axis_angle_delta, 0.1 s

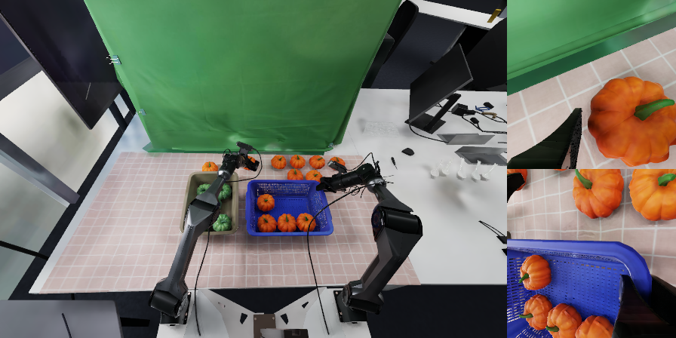R 427 -272 92, 25 51 -82, 1 -85 -53, 18. L 626 60 39, 61 -29 -74, -44 -90 0, 97. Camera -68 57 852, 62 -3 -78, -1 -100 3

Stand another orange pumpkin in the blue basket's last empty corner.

right rotation: 0.61 -0.56 -0.56 0.2; gripper: 1.3
left position: 0.6 0.2 -1.1; rotation: -0.35 -0.93 0.08 0.7; gripper: 9.8
